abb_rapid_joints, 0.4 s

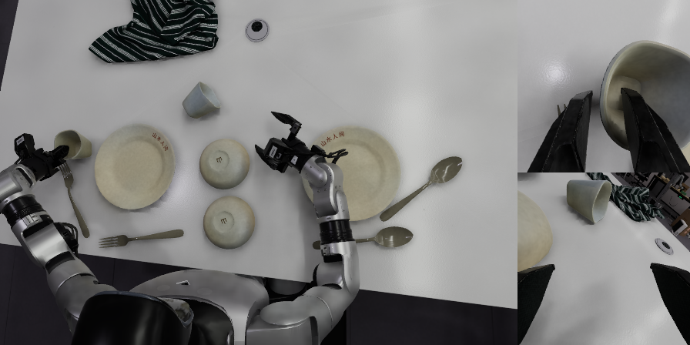R joints -16 -24 13 15 -3 -7 41, 359 -68 53, 61 73 -31, 78 -48 41, 78. L joints -39 54 15 57 -8 58 -39, 316 422 49, 57 4 -82, 34 -92 19, 21. Camera 145 -202 850, 15 18 -97, 4 -98 -18
T_ROB_R: MoveAbsJ [-15.6,-24.5,13.4,15.4,-3.5,-7.5,41.4], vmax, fine, tool0;
T_ROB_R: g_MoveTo 77.8;
T_ROB_L: MoveAbsJ [-38.6,54.3,15.5,57.1,-8.1,58.0,-39.1], vmax, fine, tool0;
T_ROB_L: g_MoveTo 21.3;

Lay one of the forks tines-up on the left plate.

T_ROB_L: MoveAbsJ [-39.2,54.6,15.6,57.2,-8.2,57.7,-39.3], vmax, fine, tool0;
T_ROB_L: g_MoveTo 24.0;
